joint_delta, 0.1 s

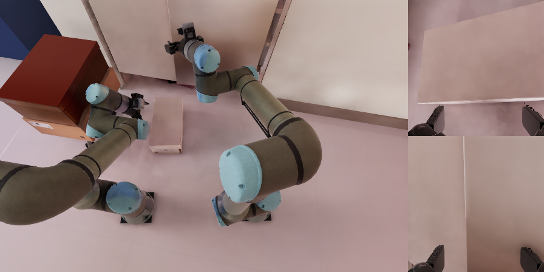R joints 106 -89 109 -175 -83 177, 590 64 436, 84 35 -42, 38 -92 0, 87. L joints 79 -102 139 -151 -108 -100, 419 242 155, 32 -38 -87, -94 1 -34, 88. Camera -189 -9 1041, 48 -3 -88, -2 -100 2

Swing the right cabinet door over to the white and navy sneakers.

R497502501497511498501
